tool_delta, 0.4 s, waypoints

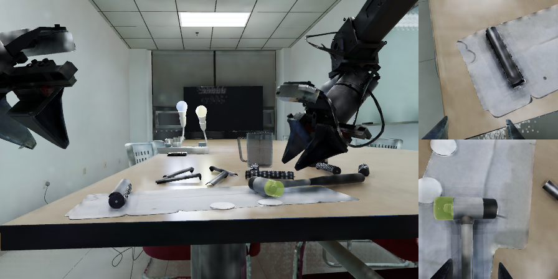R 145 43 457, -67 73 -13, -35 -16 92, 32. L -188 4 302, 18 70 69, 97 -1 -24, 42. Camera 97, 0 2 100, 100 1 0

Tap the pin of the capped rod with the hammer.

R498496494505505493499 L498498501501499500501
